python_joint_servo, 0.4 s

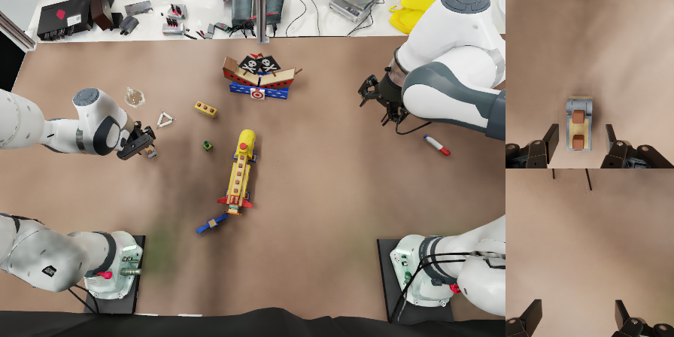R joints 44 -18 -16 -137 -6 120 78, 399 -327 290, 0 0 -100, -74 -67 0, 81. L joints -23 6 13 -156 -4 162 138, 393 472 52, 0 0 -100, -60 80 0, 56. Camera 10 0 946, 31 4 -95, 1 -100 -4
right.servo_j([0.767, -0.314, -0.279, -2.396, -0.099, 2.093, 1.357])
right.gripper.move(0.081)
left.servo_j([-0.395, 0.106, 0.229, -2.730, -0.073, 2.834, 2.406])
left.gripper.move(0.056)

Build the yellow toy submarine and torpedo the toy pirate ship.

left.servo_j([-0.381, 0.187, 0.194, -2.713, -0.144, 2.902, 2.469])
